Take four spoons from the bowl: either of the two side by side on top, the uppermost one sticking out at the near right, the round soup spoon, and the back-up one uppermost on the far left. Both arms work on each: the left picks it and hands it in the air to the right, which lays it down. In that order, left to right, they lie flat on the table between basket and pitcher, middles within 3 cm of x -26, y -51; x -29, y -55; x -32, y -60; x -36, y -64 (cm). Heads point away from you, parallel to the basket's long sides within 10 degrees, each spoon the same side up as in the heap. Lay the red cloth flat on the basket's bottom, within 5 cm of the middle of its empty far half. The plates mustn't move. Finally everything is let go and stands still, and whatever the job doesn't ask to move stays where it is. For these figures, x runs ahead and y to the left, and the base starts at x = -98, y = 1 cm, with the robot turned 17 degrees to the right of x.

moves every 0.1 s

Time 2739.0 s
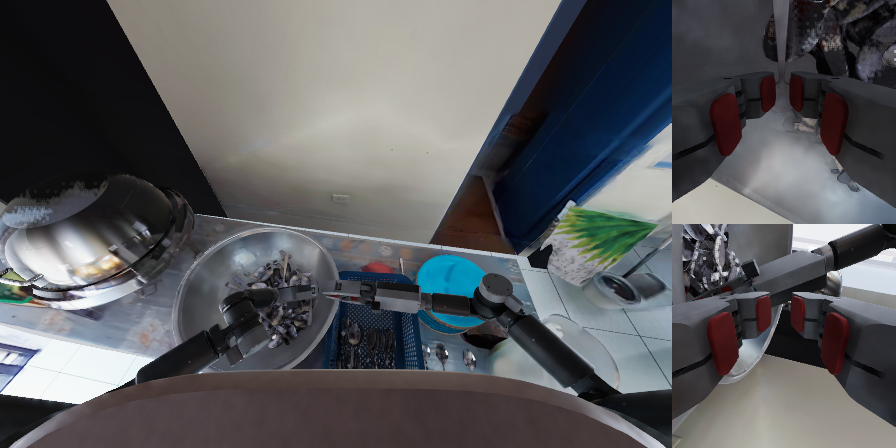C550 R492666321404519520479403491030e610622249 L475715341532585542406534504021e407624248 E500550

R500500500500500500505
hold
hold
R500500500500500500506
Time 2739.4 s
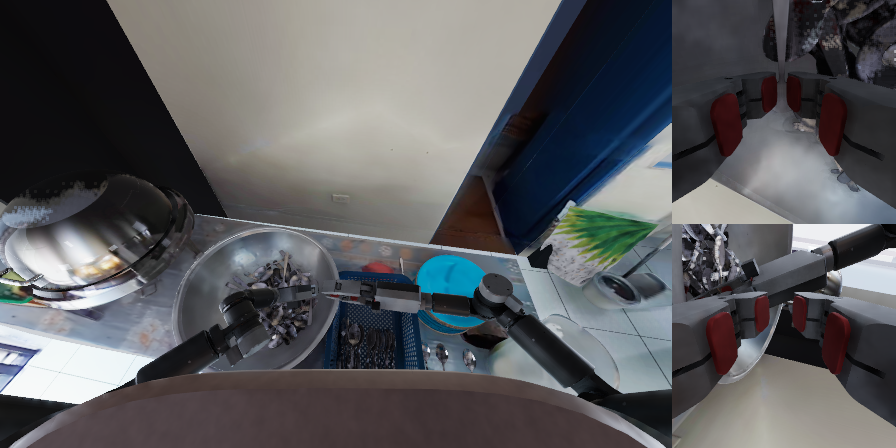C550 R492666321404519520479403491032e610622249 L475715341532585542406534504021e407624248 E500550

hold
hold
hold
hold
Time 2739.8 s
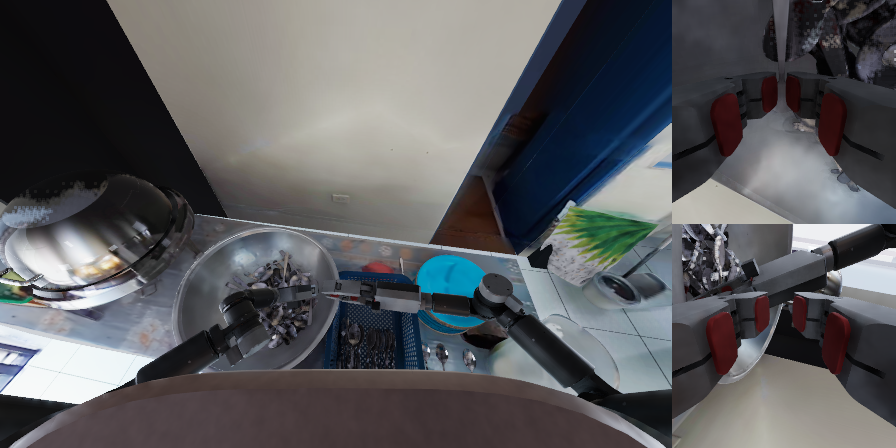C550 R492666321404519520479403491029e610622249 L475715341532585542406534504022e407624248 E500550

hold
hold
hold
hold
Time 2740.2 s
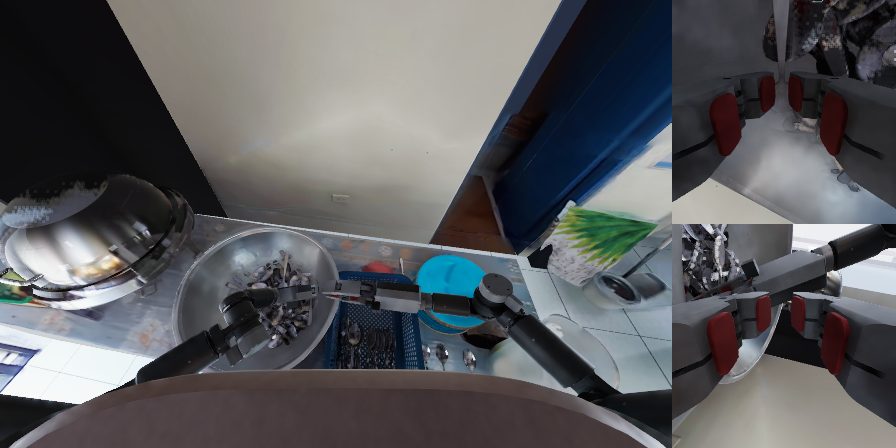C550 R492666321404519520479403491028e610622249 L475715341532585542406534504022e407624248 E500550

hold
R500500500500500500506
hold
hold
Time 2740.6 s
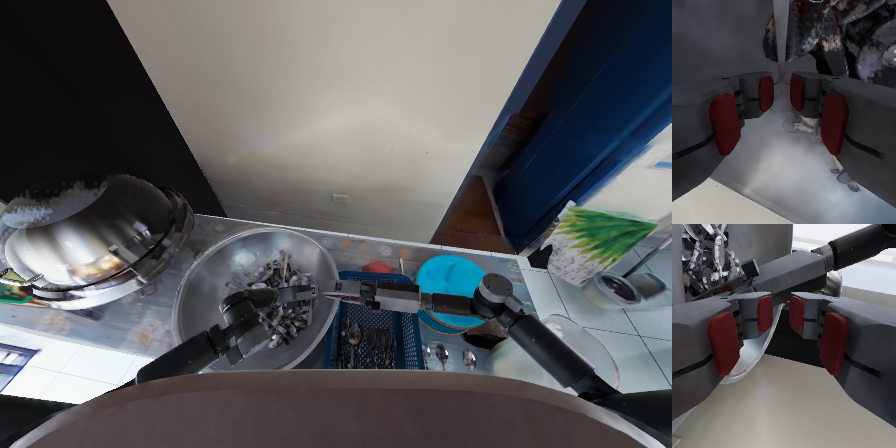C550 R492666321404519520479403491024e610622249 L475715341532585542406534504025e407624248 E500550

R500501500500500500506 L499500500
L499500501
L499500502500499500500
L499500502
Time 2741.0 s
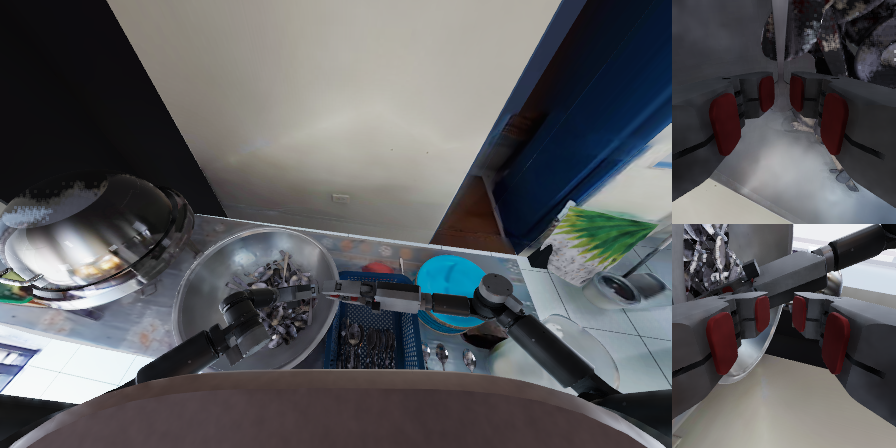C550 R492666321404519520479403491032e610622249 L475715342532585543406534503022e408624248 E500550

L499500502500499500500
L499500502500498500500
L499500502
L499500502
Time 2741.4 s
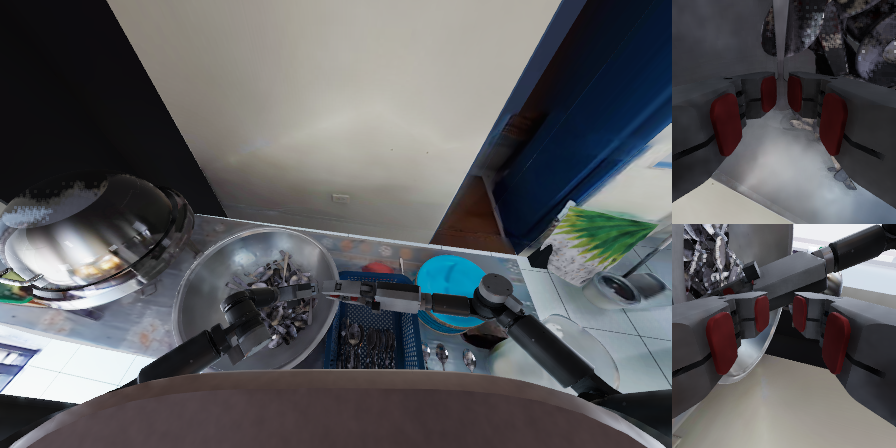C550 R492666321404519520479403491031e610622249 L474715343531585543406534501021e408624248 E500550

L499500503500499500500
L499500503500498500500
R500500500500500500505 L499500502
L499500502500498500500
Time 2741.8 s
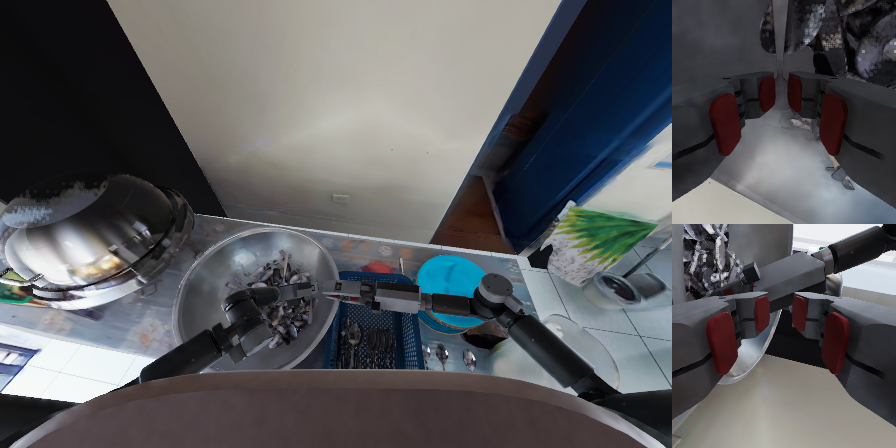C550 R492666321404519520479403491028e610622249 L474715344530585544406534499023e409624248 E500550

L499500503
R500500500500500500505
hold
hold
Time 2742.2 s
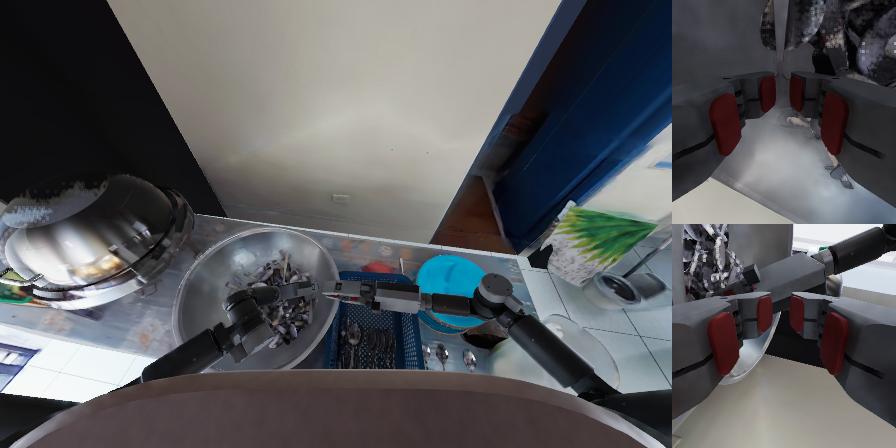C550 R492666321404519520479403491029e610622249 L474715344530585544406534498023e410623248 E500550

hold
L500500500
hold
hold
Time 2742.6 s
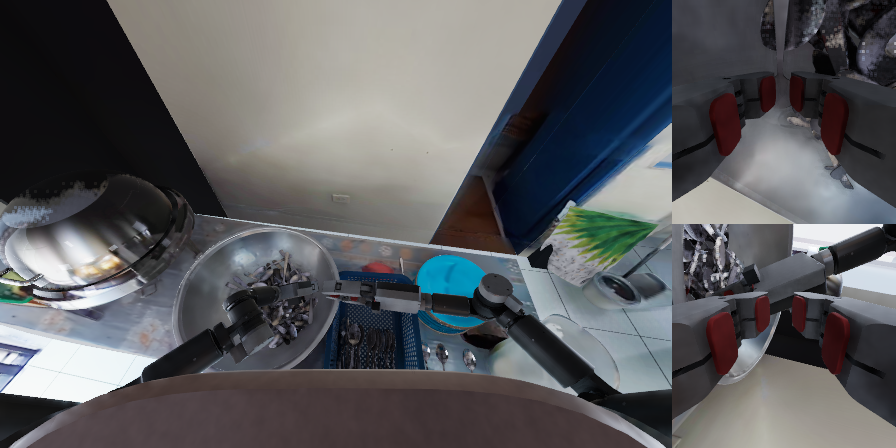C550 R492666321404519520479403491032e610622249 L474715344530585544406534498023e410623248 E500550

hold
hold
hold
R501500500500500500506
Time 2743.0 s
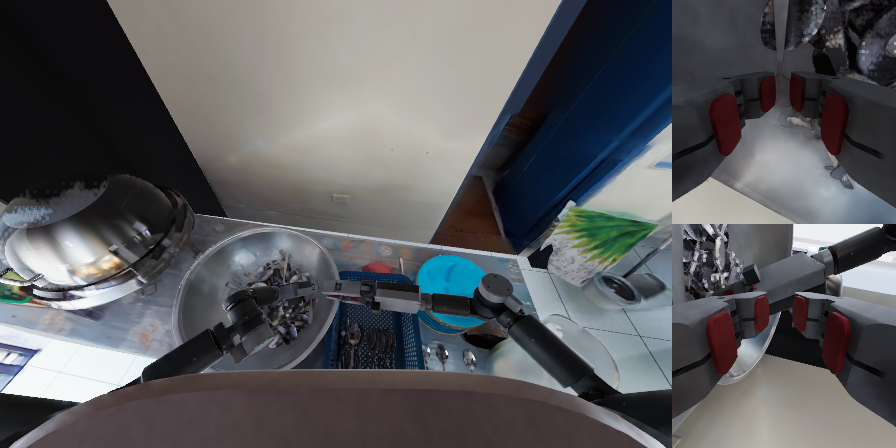C550 R492666321404519520479403491031e610622249 L474715344530585544406534498023e410623248 E500550

hold
hold
R500500500500500500505
hold
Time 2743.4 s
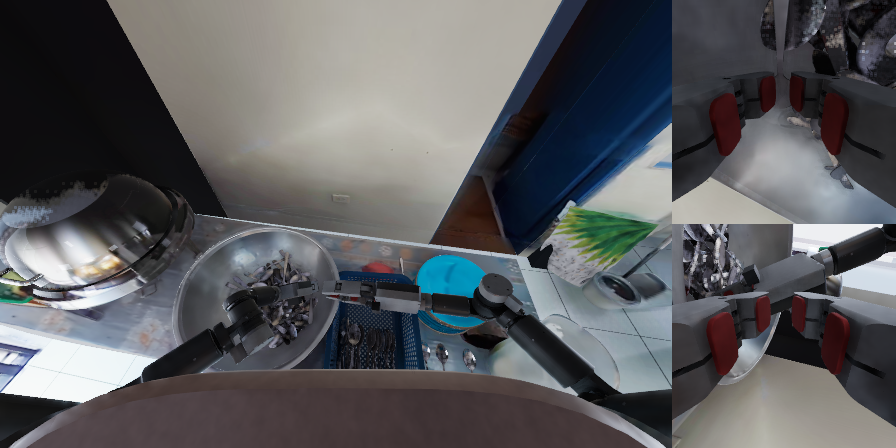C550 R492666321404519520479403491028e610622249 L474715344530585544406534498023e410623248 E500550

hold
R500500500500500500506
hold
hold
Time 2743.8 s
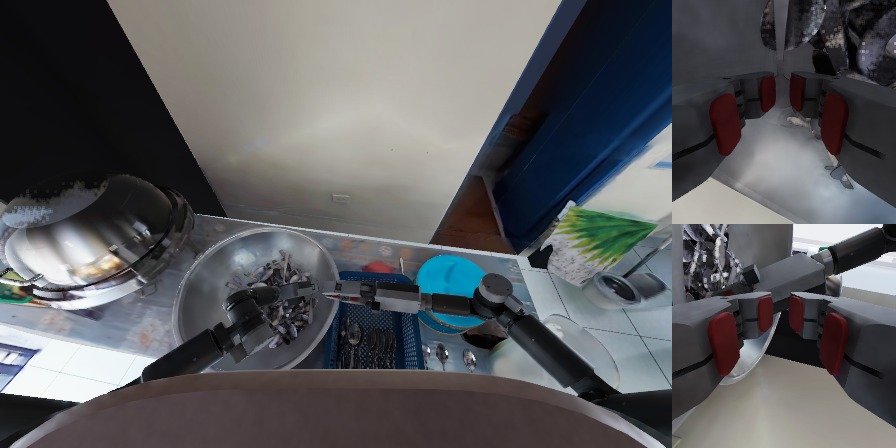C550 R492666321404519520479403491028e610622249 L474715344530585544406534498023e410623248 E500550

R500500500500500500506
hold
hold
R500500500500500500505
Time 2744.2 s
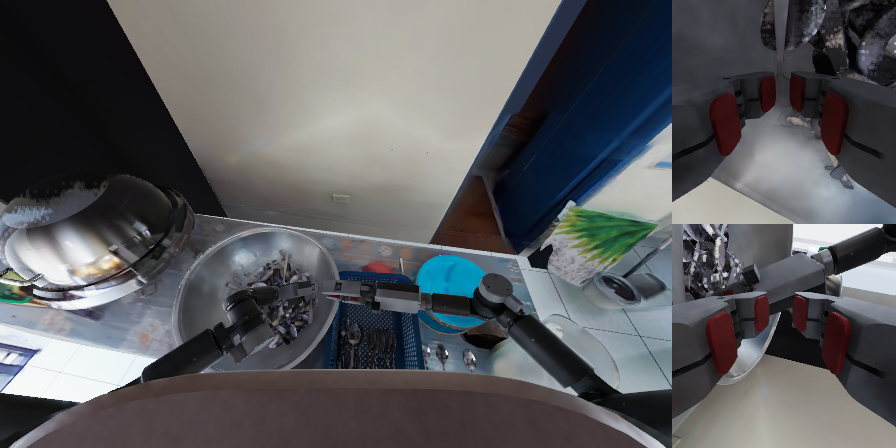C550 R492666321404519520479403491032e610622249 L474715344530585544406534498023e410623248 E500550

hold
hold
hold
hold
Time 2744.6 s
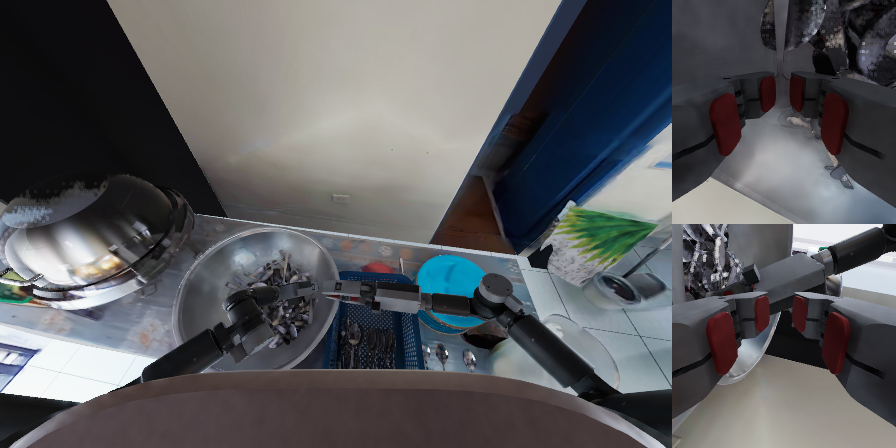C550 R492666321404519520479403491030e610622249 L474715344530585544406534498023e410623248 E500550

hold
hold
R500500500500500500506
hold
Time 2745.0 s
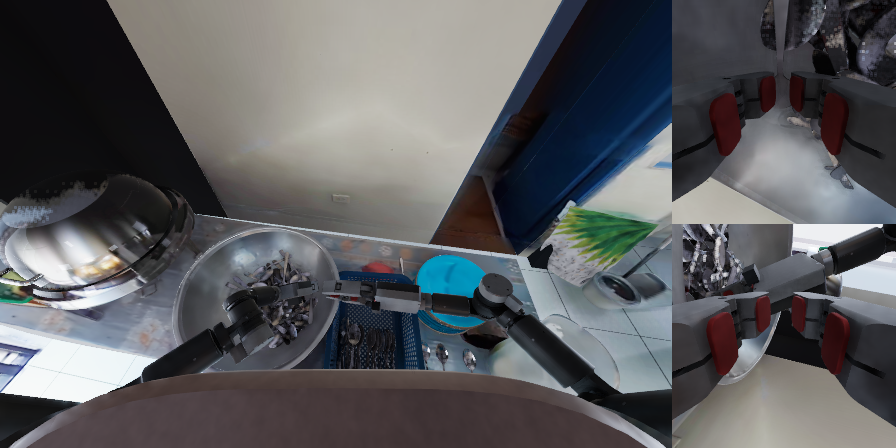C550 R492666321404519520479403491030e610622249 L474715344530585544406534498023e410623248 E500550

hold
R500500500500500500507
hold
hold
